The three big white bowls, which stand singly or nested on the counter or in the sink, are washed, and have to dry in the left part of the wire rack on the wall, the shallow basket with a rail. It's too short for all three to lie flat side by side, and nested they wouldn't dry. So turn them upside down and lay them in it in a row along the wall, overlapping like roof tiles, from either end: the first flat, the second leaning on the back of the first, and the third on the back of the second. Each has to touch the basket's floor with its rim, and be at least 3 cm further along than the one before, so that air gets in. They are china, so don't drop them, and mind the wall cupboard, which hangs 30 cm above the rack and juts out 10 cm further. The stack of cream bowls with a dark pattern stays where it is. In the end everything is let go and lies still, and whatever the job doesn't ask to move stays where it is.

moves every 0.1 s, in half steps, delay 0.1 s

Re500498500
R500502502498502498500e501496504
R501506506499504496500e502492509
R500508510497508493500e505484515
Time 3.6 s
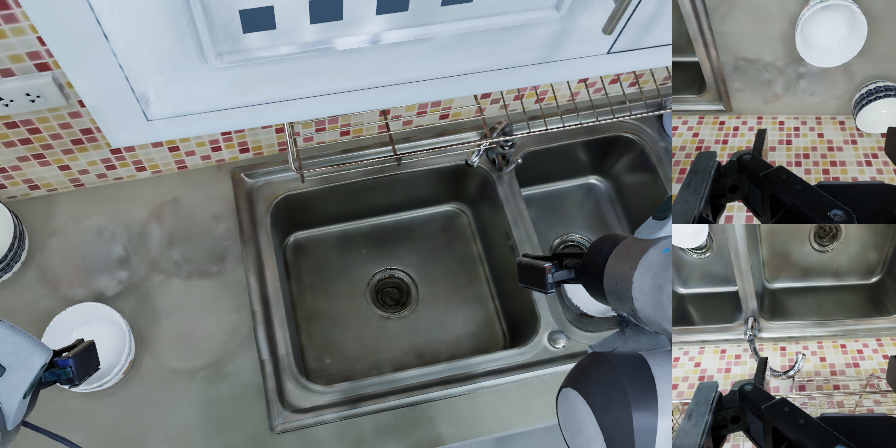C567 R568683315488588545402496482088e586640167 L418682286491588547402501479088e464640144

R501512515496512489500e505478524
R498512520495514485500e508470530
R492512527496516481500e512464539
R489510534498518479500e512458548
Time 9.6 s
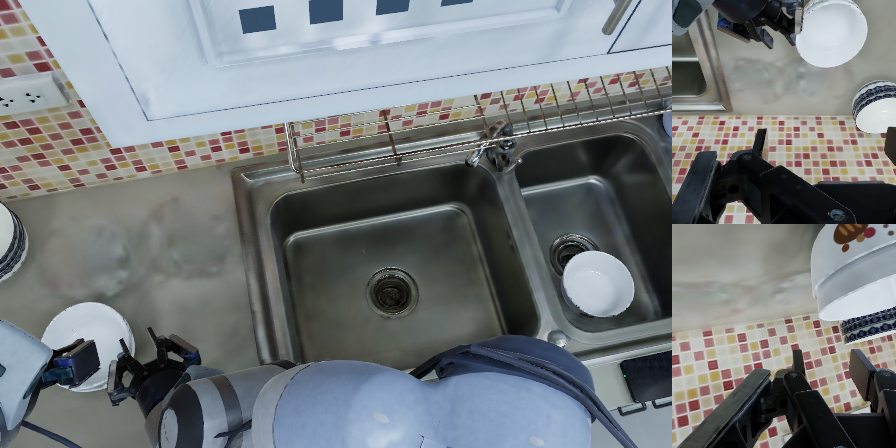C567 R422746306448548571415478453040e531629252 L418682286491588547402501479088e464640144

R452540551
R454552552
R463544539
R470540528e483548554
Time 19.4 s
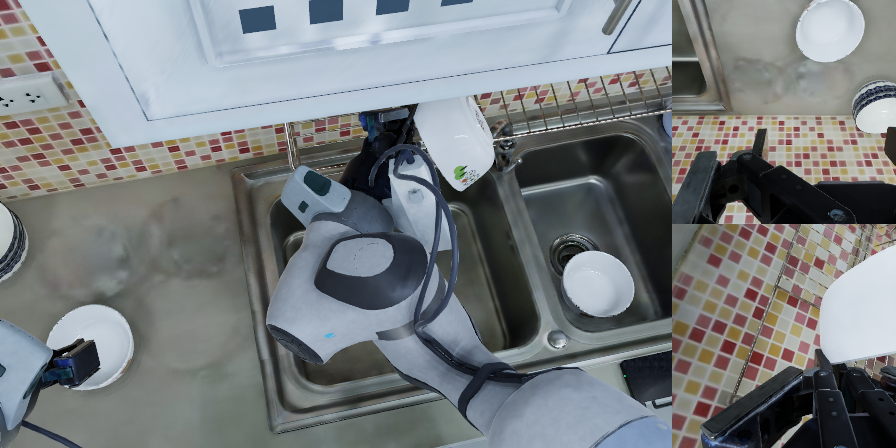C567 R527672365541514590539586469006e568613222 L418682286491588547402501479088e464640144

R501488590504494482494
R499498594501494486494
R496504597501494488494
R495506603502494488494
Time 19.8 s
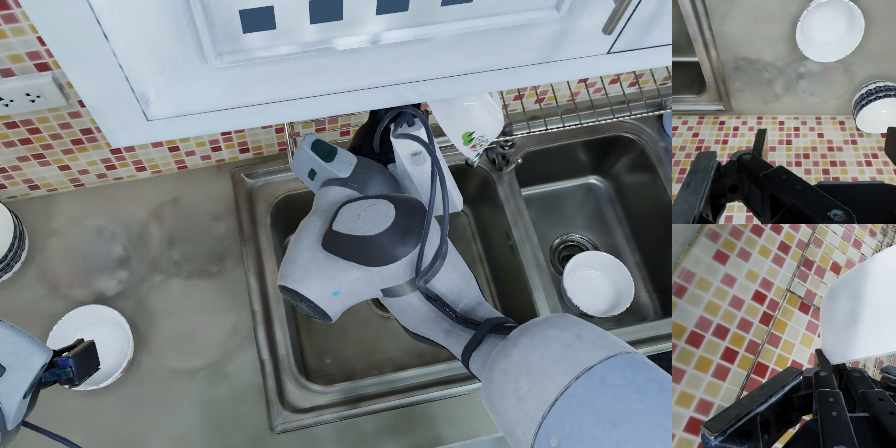C567 R529672376541511590545584469006e565613230 L418682286491588547402501479088e464640144

R493506591502494490494
R492510586502494492494
R488510575501494494494
R488506569501494496494
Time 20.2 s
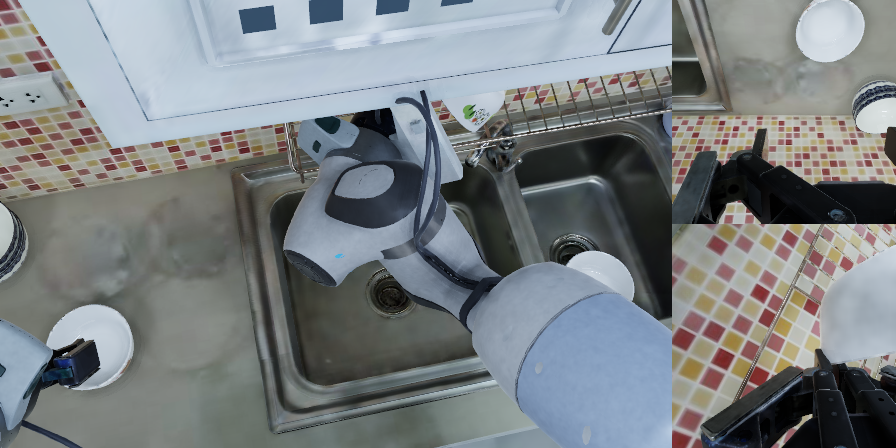C567 R531674386542510590547583469006e564614239 L418682286491588547402501479088e464640144

R489504561503494496494
R488502555503494496494
R490502547503494496494
R489500543503492496494
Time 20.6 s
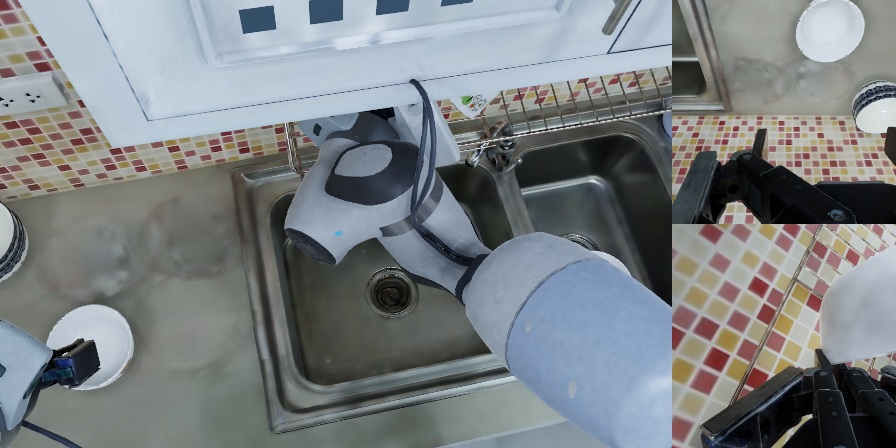C567 R531676393542510590547582469006e562616246 L418682286491588547402501479088e464640144

R490500539503492496494
R490500539503494496494
R490500537503494496494
R489498532503494496494
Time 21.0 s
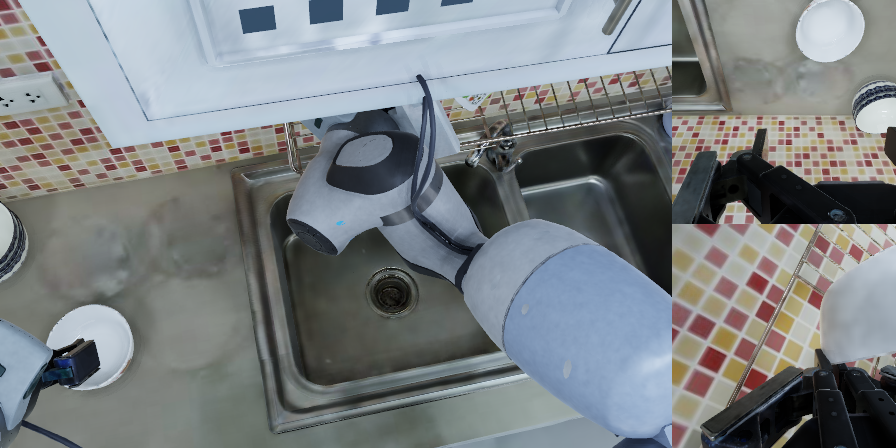C567 R531677396542510590548582469006e562617248 L418682286491588547402501479088e464640144

R490496529503494496494
R489496524503494496494
R490494520503494496494
R490494518503492496494
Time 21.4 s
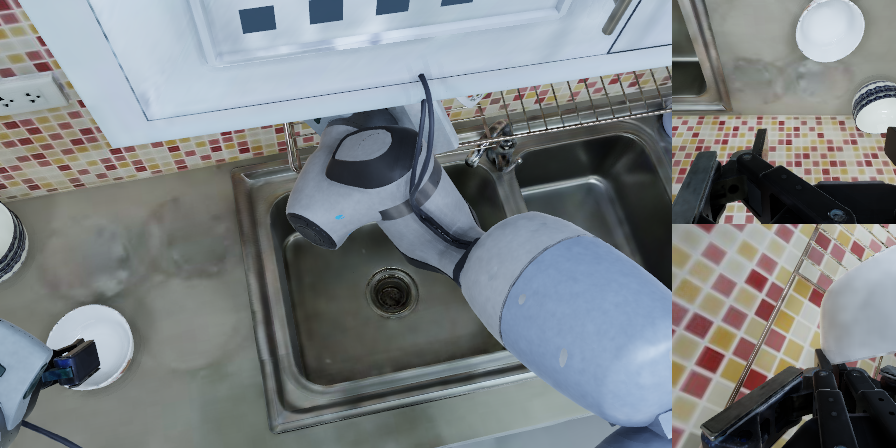C567 R531677398542510590547582469006e561617250 L418682286491588547402501479088e464640144

R490494518503492496494
R493496515503494496494
R496498511
R497500505
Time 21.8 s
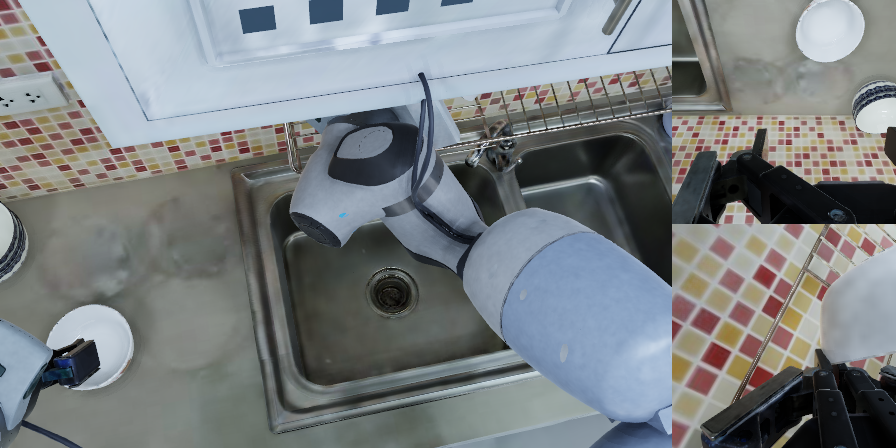C567 R530676399540509591550582471006e561617251 L418682286491588547402501479088e464640144

R498502502
hold
hold
hold
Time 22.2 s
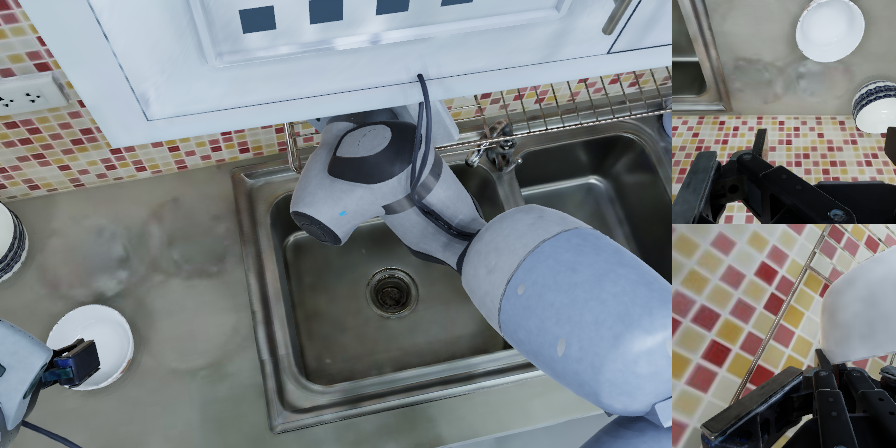C567 R530677400539508592550581471006e561618251 L418682286491588547402501479088e464640144

hold
R503512507
R507526516502502500494
R510540522
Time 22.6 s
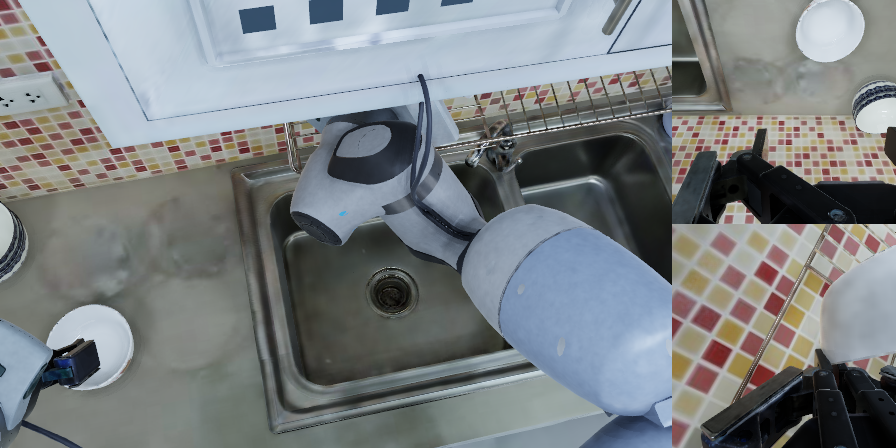C567 R530677400539508592550582472006e561618252 L418682286491588547402501479088e464640144

R511550527502504500494
R508544522
R505536515
R507526508
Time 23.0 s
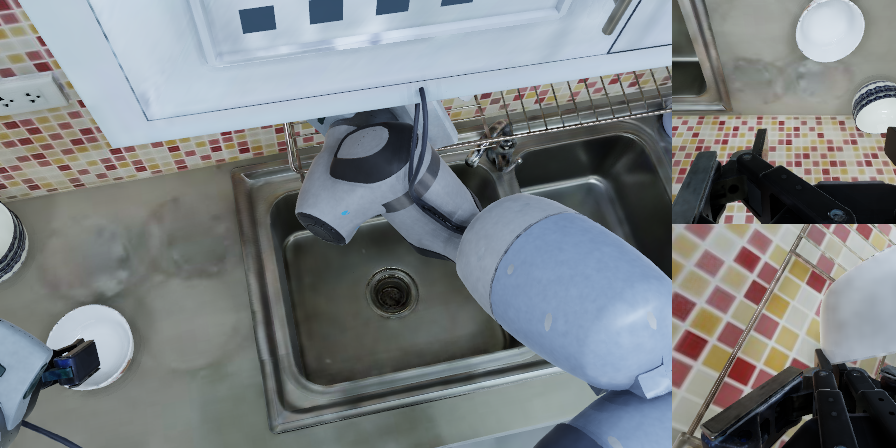C567 R530683403538508592550582472006e560619256 L418682286491588547402501479088e464640144

R512524502
R515522499500506500494
R516520499500506500494
R517518497500506502494
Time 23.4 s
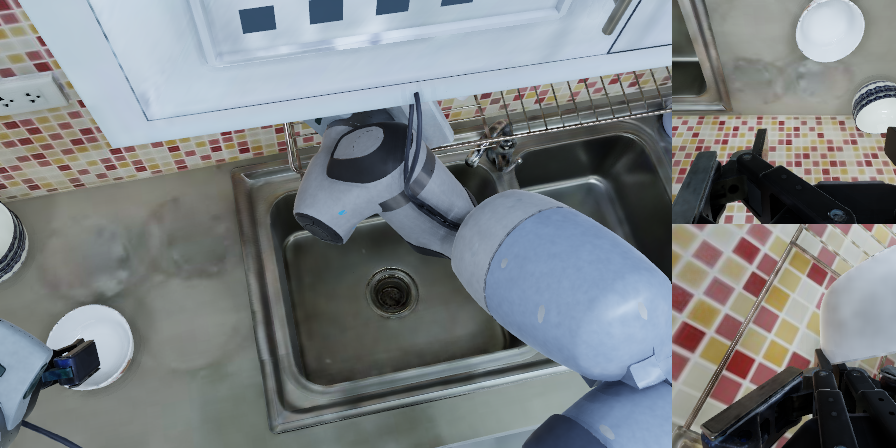C567 R529684404538507592550582473006e560620257 L418682286491588547402501479088e464640144

R517518497500506502494
R505518495498508508515
R493516492497510516515
R480518488494514529530
R465518482492516539519
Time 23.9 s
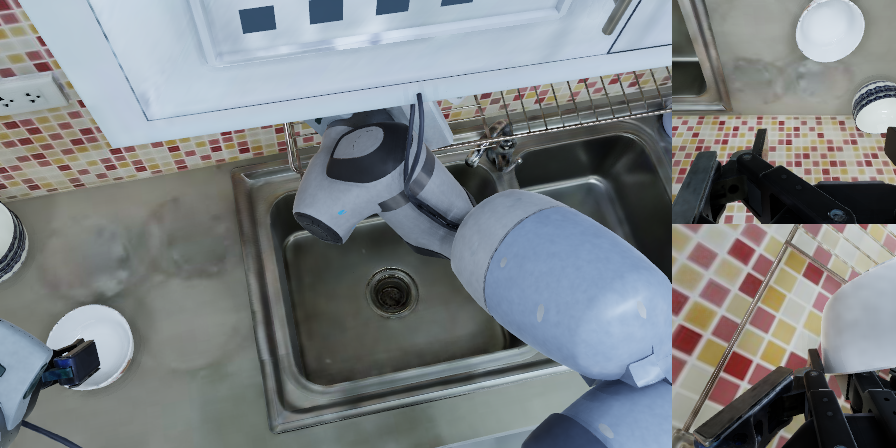C567 R529685404539509592546584472019e560620258 L418682286491588547402501479088e464640144

R453518480491514545530
R449522479490514549517
R459530483487514552529
R466536487487514552517
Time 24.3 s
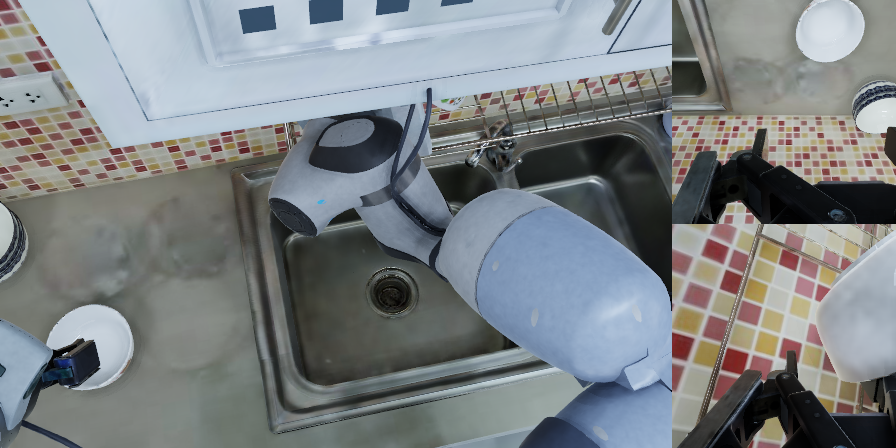C567 R524687402542520589526591467051e559620258 L418682286491588547402501479088e464640144

R475540493487512552529
R482544496489512551517
R491544496489512545517
R495544495489510541500
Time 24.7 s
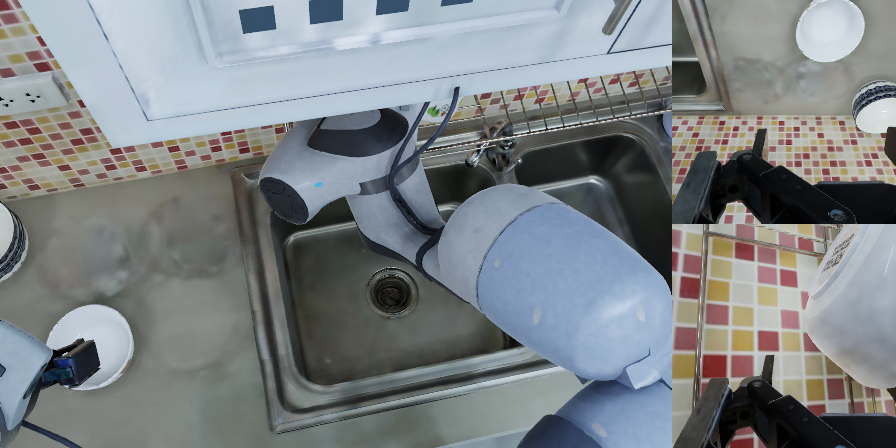C567 R522692401540534585501593463081e559620258 L418682286491588547402501479088e464640144

R495538493491508531500
R494530491493506525500
R494524489492506519500
R492518488493504515500
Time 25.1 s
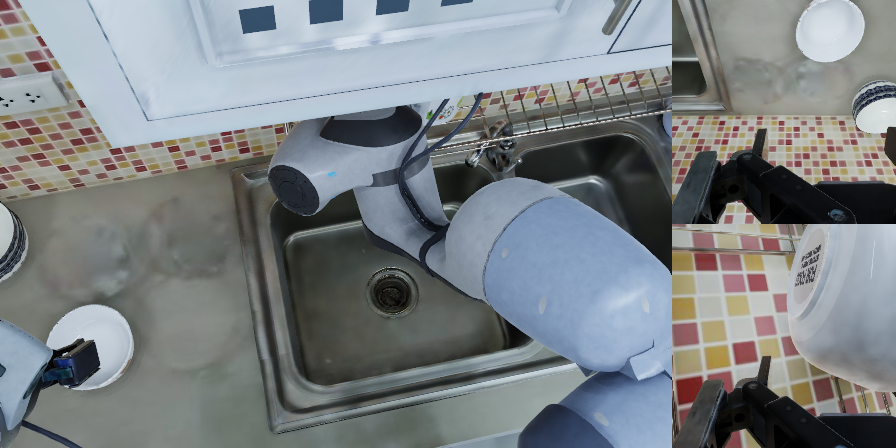C567 R522697401537541583487591461084e560621259 L418682286491588547402501479088e464640144

R481512484494504511500
R469508481494502509500
R459506479494502507500
R452504478495502505500
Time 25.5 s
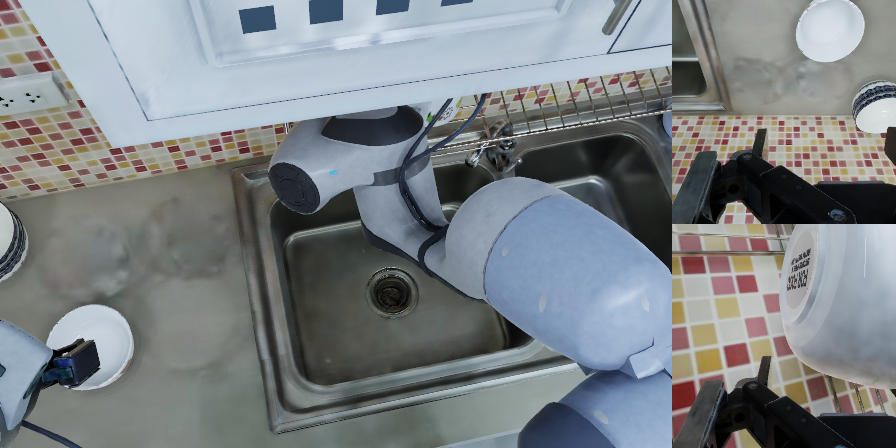C567 R521698400536543583483590460084e560621260 L418682286491588547402501479088e464640144

R463504482497502504500
R476502487
R499502494497504504500
R515502499497504504500
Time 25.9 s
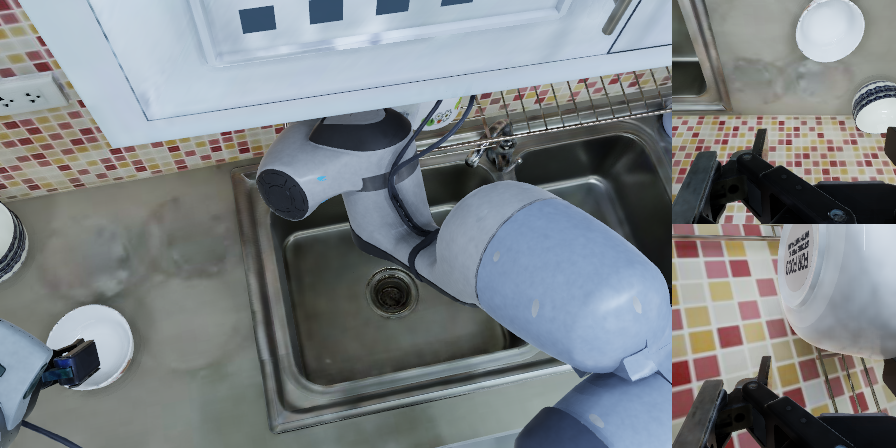C567 R517699399535544583483590460084e559621259 L418682286491588547402501479088e464640144

R524500503497504504500
R530500504
R522500501
R513500499
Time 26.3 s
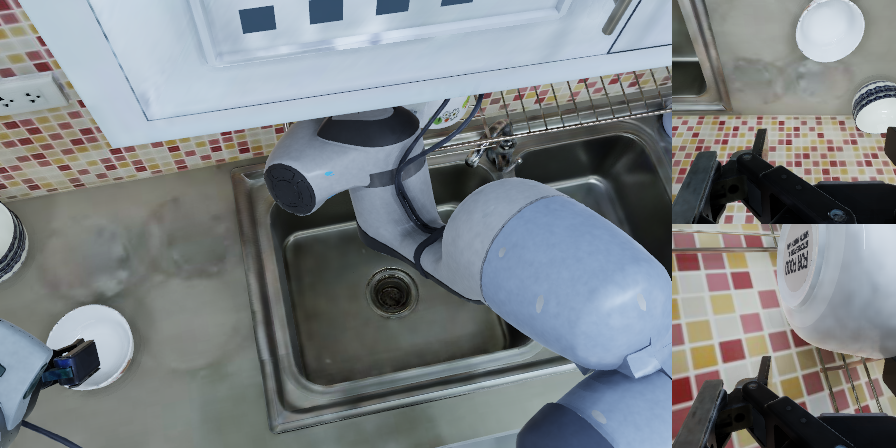C567 R521699400536544582482590460084e559621260 L418682286491588547402501479088e464640144

R490498490
R469498483
R456484468
R446468456
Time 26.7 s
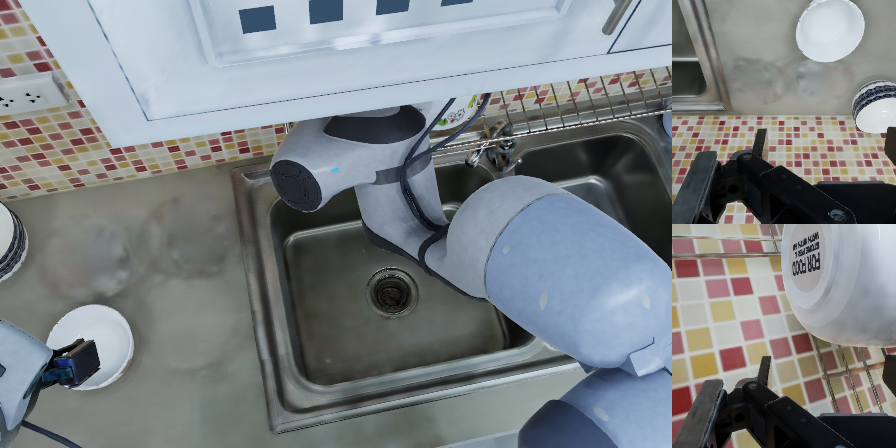C567 R521699400536544582481590460084e560621260 L418682286491588547402501479088e464640144

R445446429
R451426404
R455414382
R462410367495502495500
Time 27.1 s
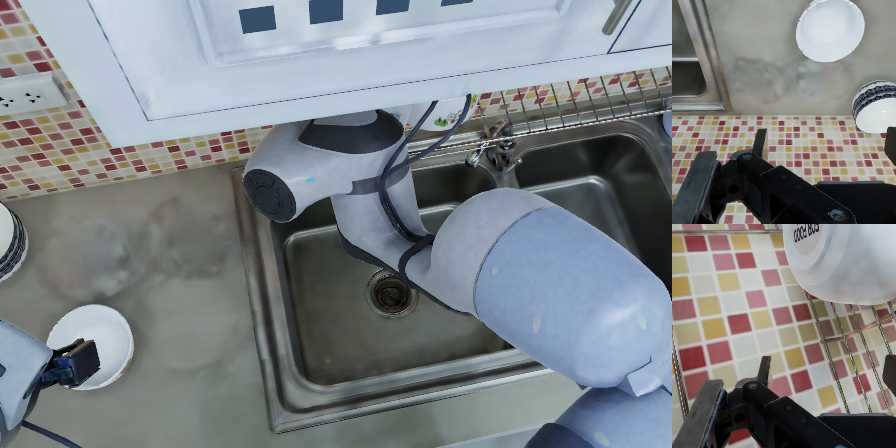C567 R512693395534544583480590460084e559620256 L418682286491588547402501479088e464640144

R482438390495502495500
R498464420495502495500
R511490449493502494500
R515506466491502496500
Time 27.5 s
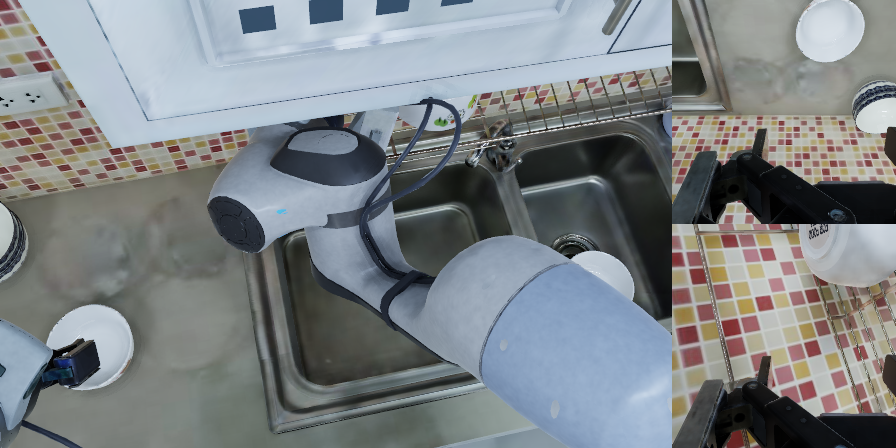C567 R507683384534543584480590462084e560616246 L418682286491588547402501479088e464640144

R512510472491502496500
R512508474493502496500
R509500477495502497500
R506496481
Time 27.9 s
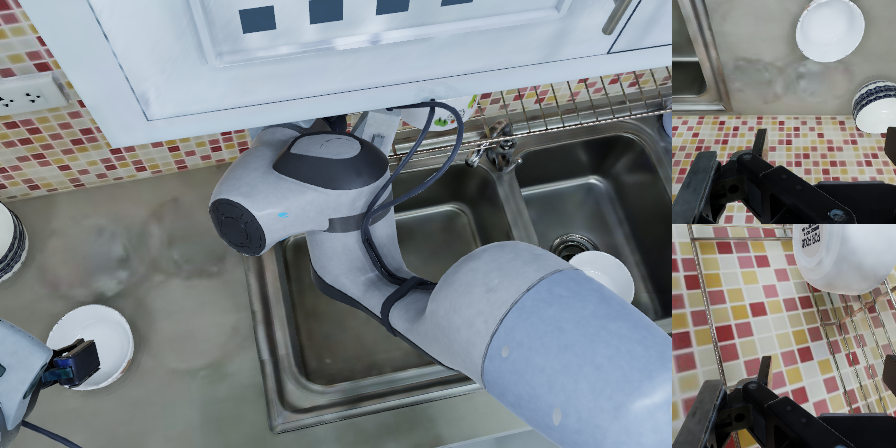C567 R508684382535545582481589459084e560616245 L418682286491588547402501479088e464640144

R503492486
R500494492
R497498495
R496502499
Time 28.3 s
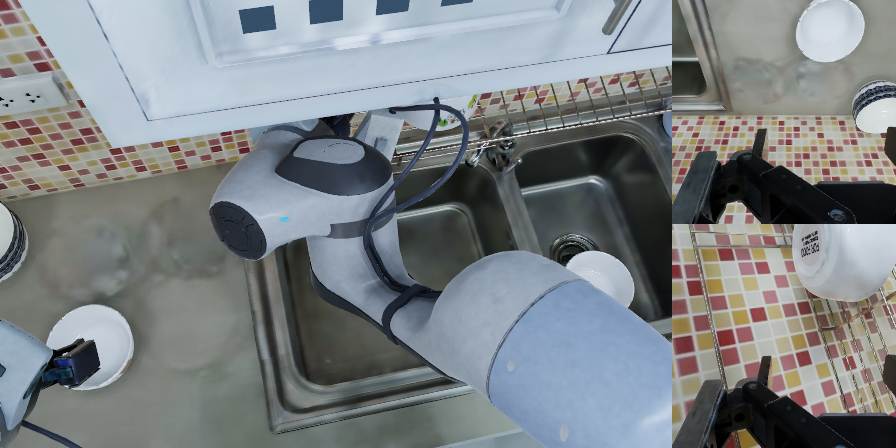C567 R509683380536545581481589459084e560615243 L418682286491588547402501479088e464640144

R496504501
R497504504
R497502504
R497502504
R497502504
R497502504
R497502504
R497502504
R497502504
R497502504
R497502504
R497502504
R499502504
R499502504
R499500504
R499498504
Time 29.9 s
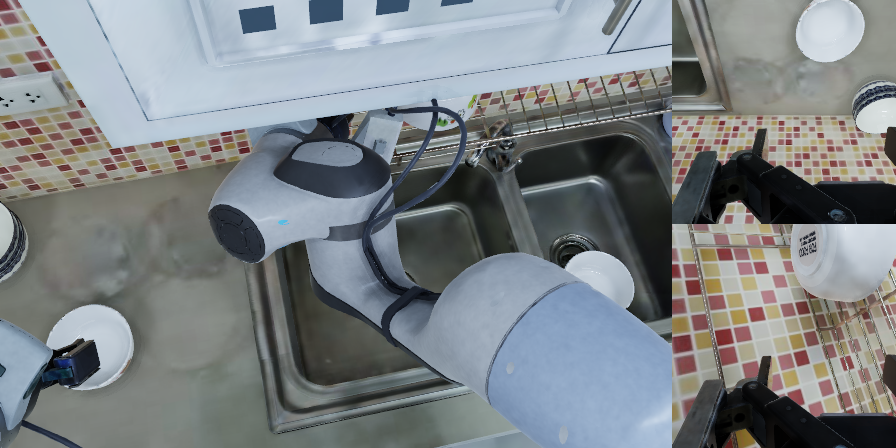C567 R509684379536545581482589458084e560615243 L418682286491588547402501479088e464640144

R499498504
R499498504
hold
hold
hold
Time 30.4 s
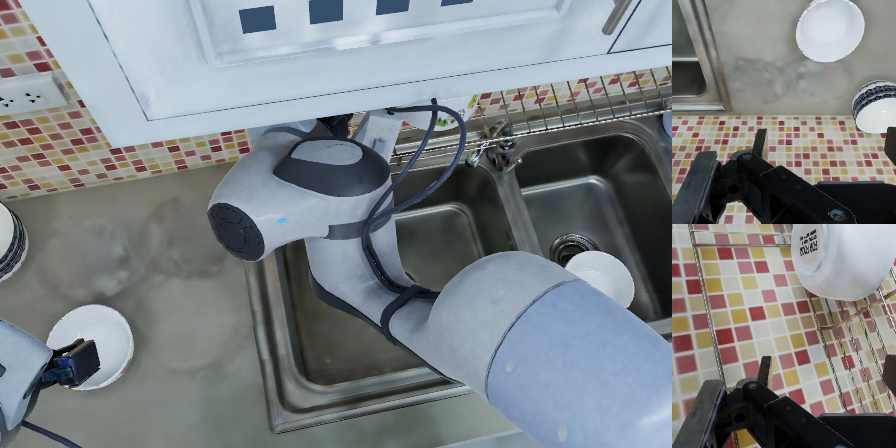C567 R508684380536545581481589459084e560615243 L418682286491588547402501479088e464640144

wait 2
L500502500e500498502
L500506500498502498500e499494506
L500514502495506495500e499486514
L499522504491510492500e497476522
L499534506488516489500e497464536
L497542505485518485500e496452548
L494546507484522480500e495444560
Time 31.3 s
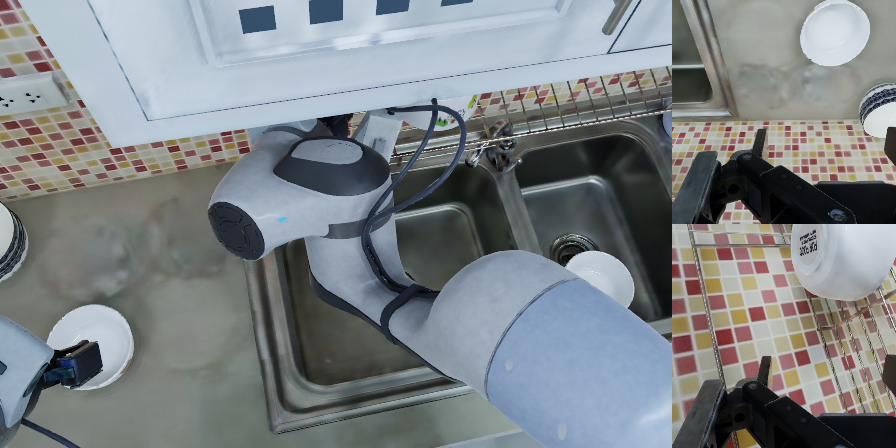C567 R509684380536546581481589459084e560615243 L418685287495589545401502484088e464638146

L494548509482524478500e491436572
L491550512483526476500e487432583
L491552514483528472500e483428592
L490554518486530468500e477426601
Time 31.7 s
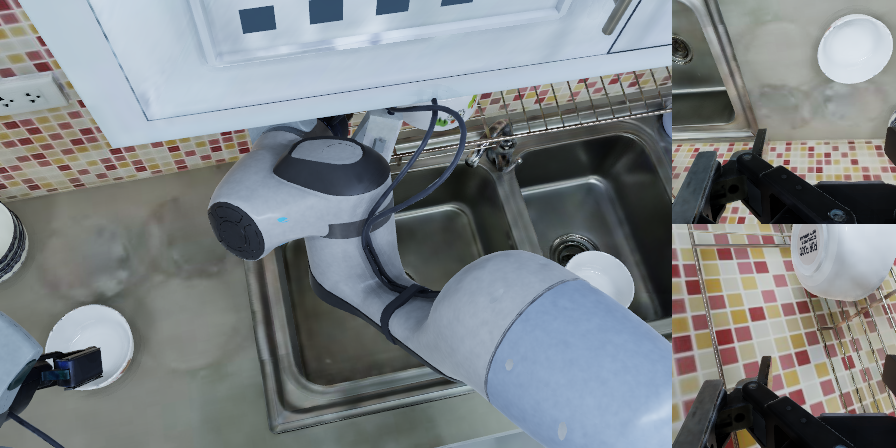C567 R509684380536546581481589459084e560615243 L418693287509592538401511495088e463631153

L488556520491532467500e471428610
L485556523493532466500e465432617
L484556525497530465500e460436624
L482556529504530462500e454442629
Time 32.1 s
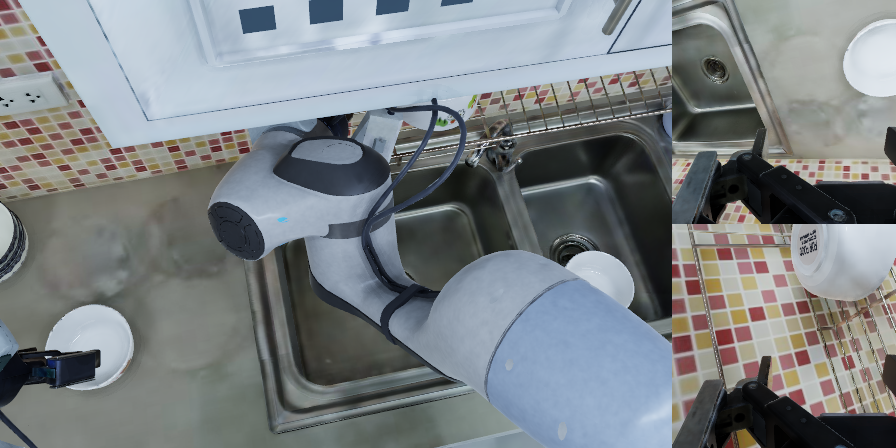C567 R509684380536546581481589459084e560615243 L418701289528590532404526510088e459622166

L477556532508528463500e450450632
L471558533514524462500e443458635
L464558535520522465500e437466636
L458558536523518466500e431476635
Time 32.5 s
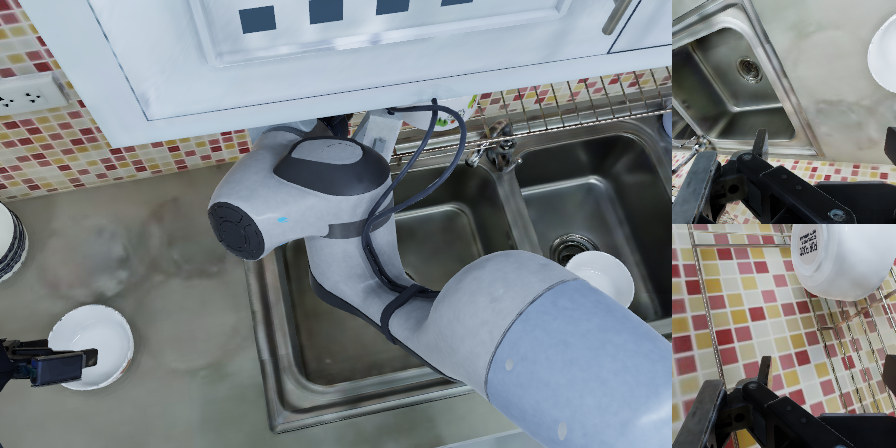C567 R509684380536546581481589459084e560615243 L415710293548582532412541524088e453616183

L449558536529514469500e427486634
L443558537532512472500e423496631
L435560535536508477500e420504626
L429562534537504481500e417514622
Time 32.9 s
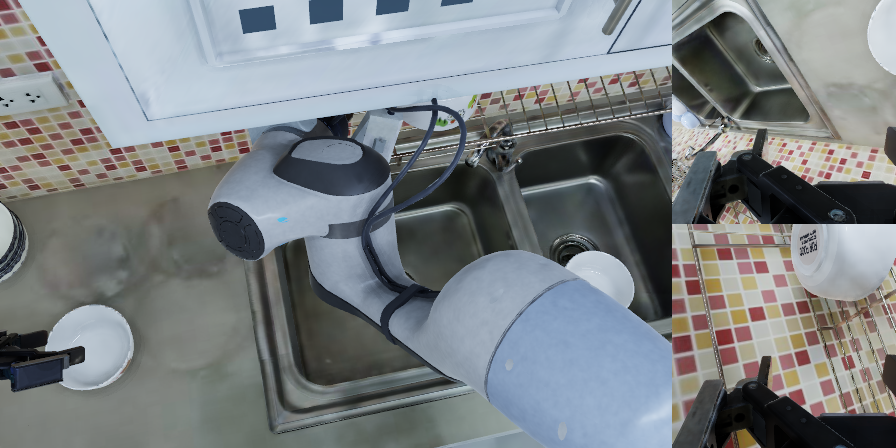C567 R509684380536546581481589459084e560615243 L409720297561569539421548537088e444613200

L426564533538500485500e416522615
L422566529539498490500e416530607
L421566524538496494500e418536597
L420566520537494498500e422540590
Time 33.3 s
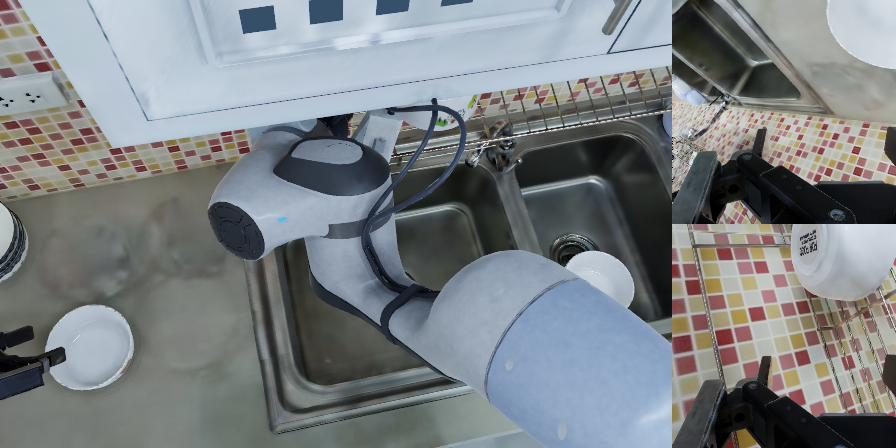C567 R509684380536546581481589459084e560615243 L398730301564557552423545546088e433616215

L419566516535492501500e425544582
L420564510534490505500e429546573
L423560506531490507500e435546564
L430554502529490508500e442544553
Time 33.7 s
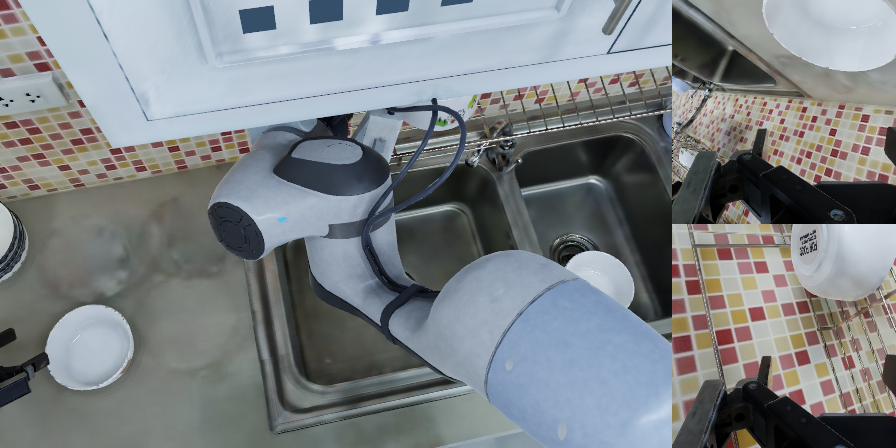C567 R509684380536546581481589459084e560615243 L388739303561549562421537549088e424620225

L437548499525490509500e447542546
L443542498521492508500e455538538
L453532498519492508500e463532529
L464522498515494505500e471526522
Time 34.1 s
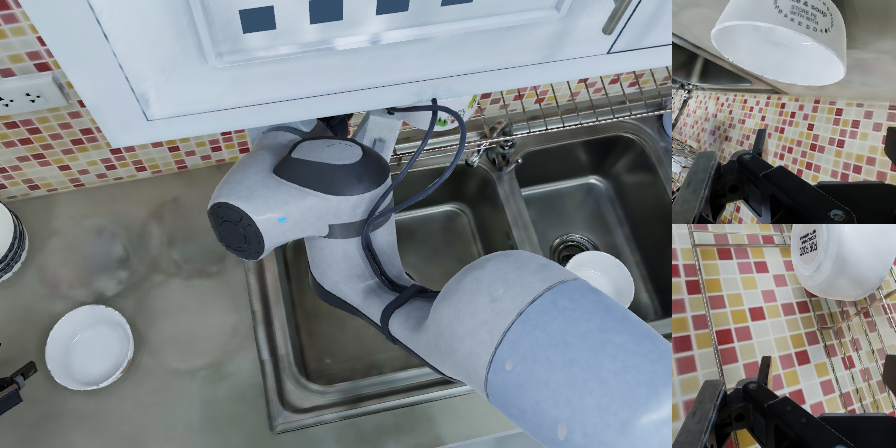C567 R509684380536546581481589459084e560615243 L378748302554545571416525548088e416627233

L473512501512496502500e478518516
L485504501508498500500e486512509
L491498502508498500500
L493494503506498499500
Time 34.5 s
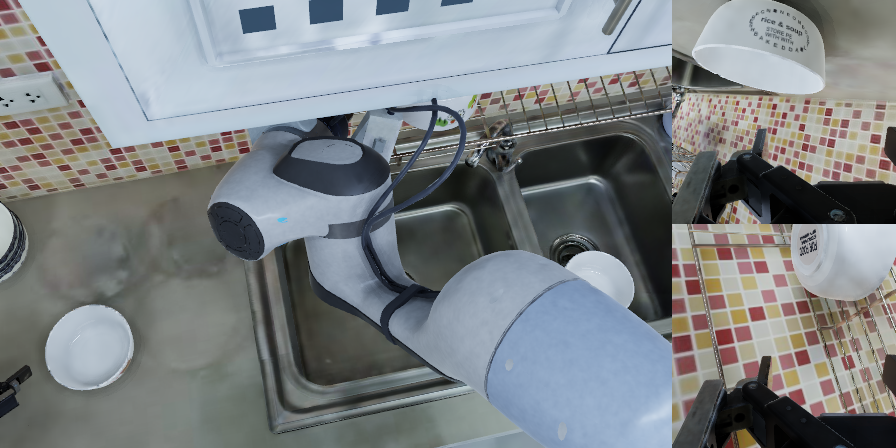C567 R509684380536545581481589459084e560615243 L375752301552544573415522548088e413629235

L495494503506498499500
L497494504506498499500
L497494504506498499500
L498496502
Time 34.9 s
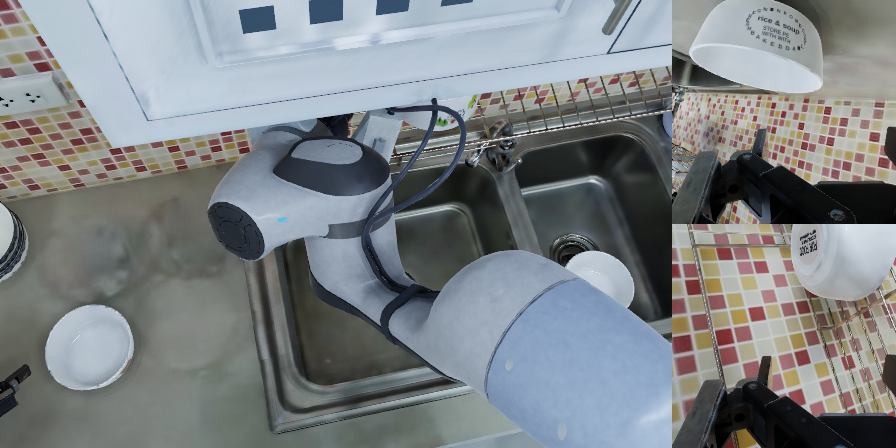C567 R509684380536545581481589459084e560615243 L374751302552543574415521548088e413629235

hold
hold
hold
hold
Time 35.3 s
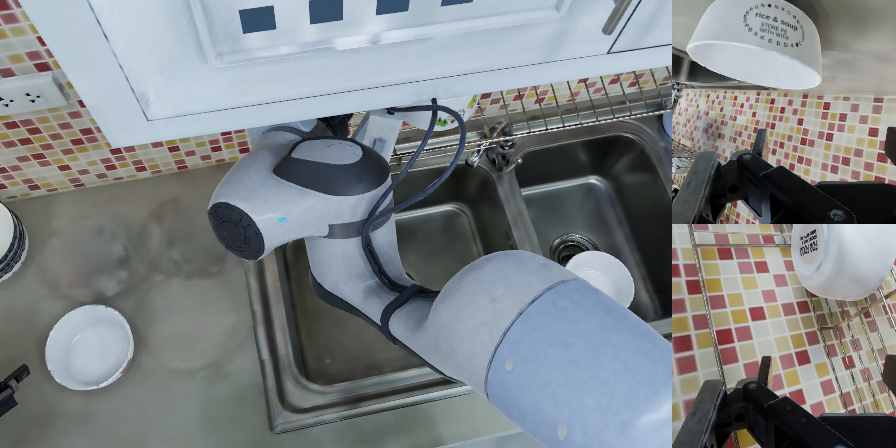C567 R509684380536545581481589459084e560615243 L374751302552541575414521547088e412630235

hold
hold
R515504479501508506460 L511510525500500500460
R529508457502514511460 L521522547500500500460
R547512432503522517460 L530530560498502500460
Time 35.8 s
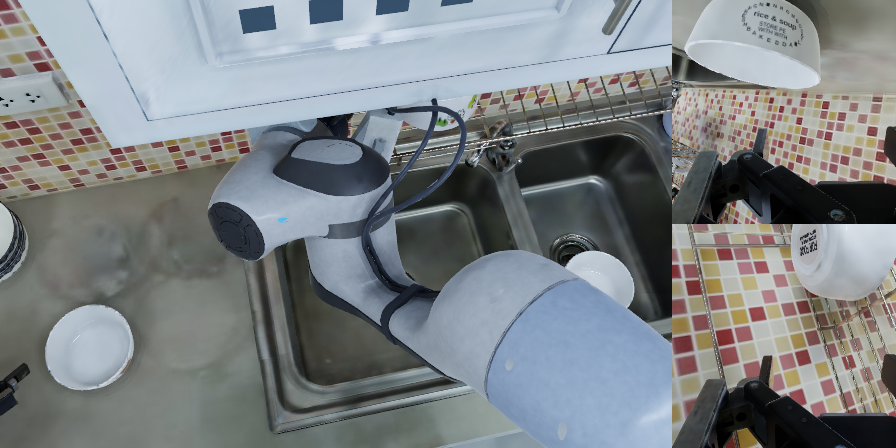C567 R509684380536545581480589459075e560615242 L374751303551541576414520547079e412630236

R562514411500528518474 L538538563496502501470
R571512394500532520489 L535542558496502501485
R560506410499526516500 L524532540495502503493
R562508411501526516500 L522536531
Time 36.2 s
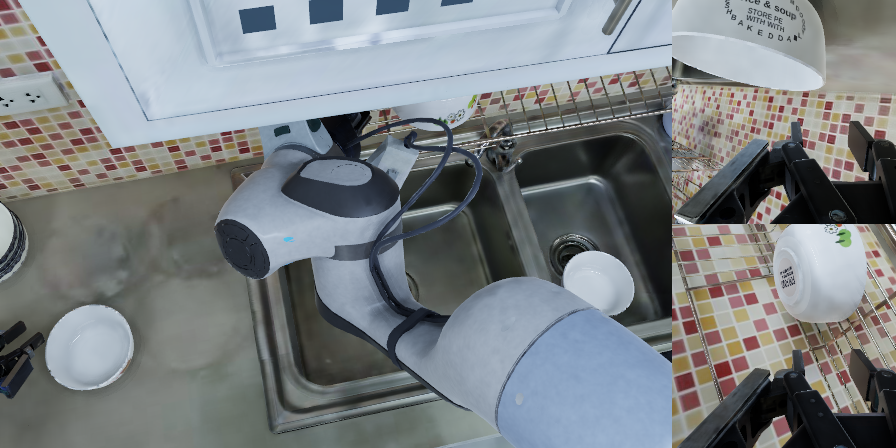C567 R515686372541547578468588464041e562614237 L379754311552539576415521548041e413632240

R564512409500528518500 L521540529
R570520402499532522500 L524546532
R555516422499524516500 L521538527
R558516420498526518500 L518538520
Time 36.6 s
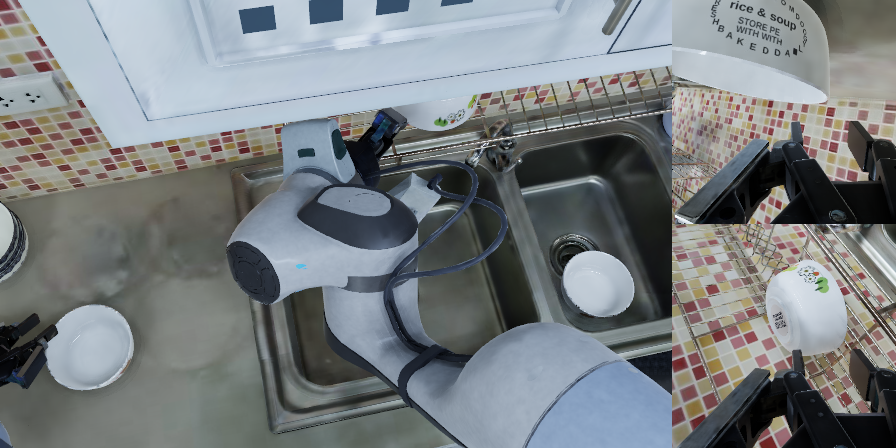C567 R522687362546550574457585470041e565613228 L382759315552539576415521548040e412634243

R562522417498530520500 L513534515
R564524419497530522500 L508532510
R570530419499534524500 L509528508
R574536420501538527500 L509526508
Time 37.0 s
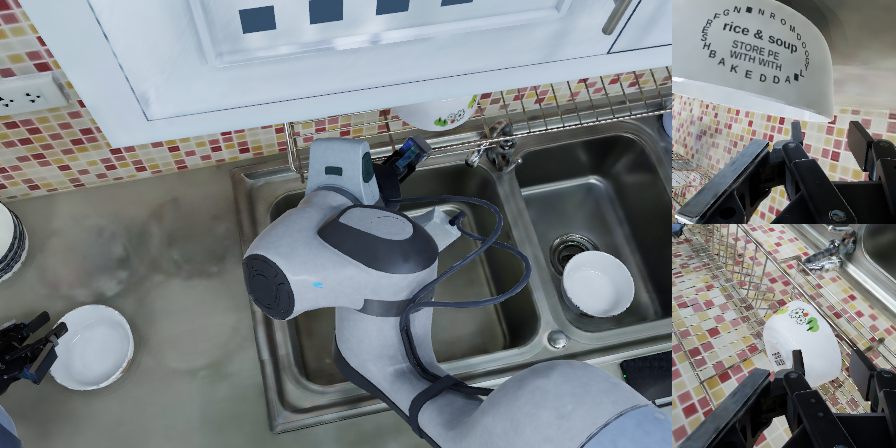C567 R529690353549554568445580476041e567613221 L384762317552539576415521548040e411636245

R564530430501532523500 L509520508
R564540438501534525500 L507516508
R569548443500538529500 L505512507
R555538454499530522500 L505510507
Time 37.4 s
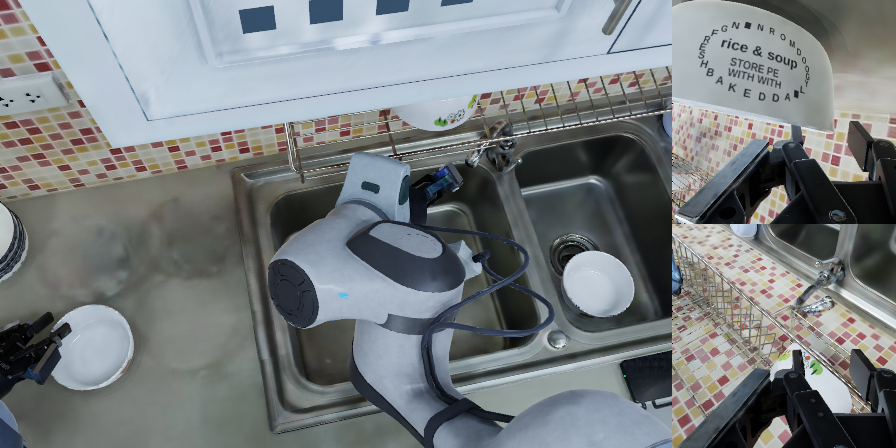C567 R538695346553559561433574487041e570614216 L384764317552539575415521548040e411637246

R557546463499532524500 L505508507
R560554468500536529500 L505508507
R547544473499530524500 L505506505
R554550479501532527500 L504504503498500502460
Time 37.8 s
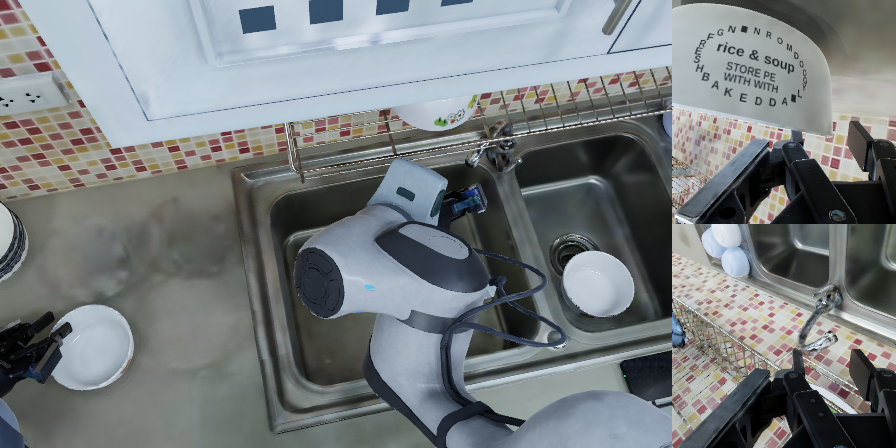C567 R547701343556564553425566500041e571614215 L384765317552541575415521548040e411637246

R555558481500534529500 L502500500500498500460
R543548482501528525500 L500498500500498500461
R548556484501532527500 L500498498500498500477
R550562484500536531500 L501498496500500500493
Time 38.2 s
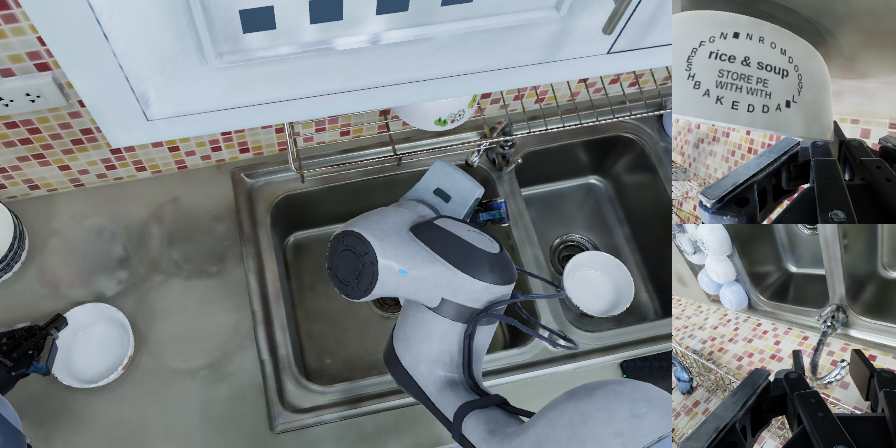C567 R555708342556569547419557512041e571614216 L385766318552541575415521548007e411637247

R540552486499530526500 L501498496500500500493
R545560489498532528500 L501498496500500500493
R547568489500536531500 L501498496
R535558491499530524500 L501498496
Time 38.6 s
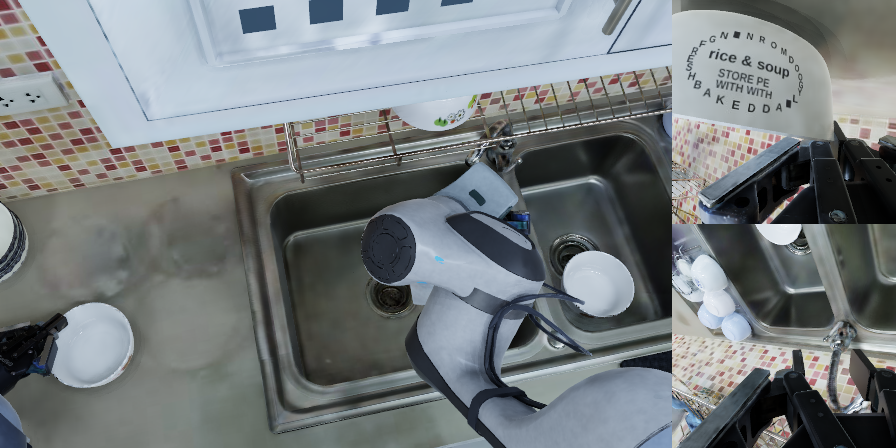C567 R562714341553575540415547526041e572613217 L385766318552541575414521548007e411637247

R542564493499532526500 L501498496
R544568493498534528500 L501498496
R536558495499530526500 L501498496
R544564497499532526500 L501498496
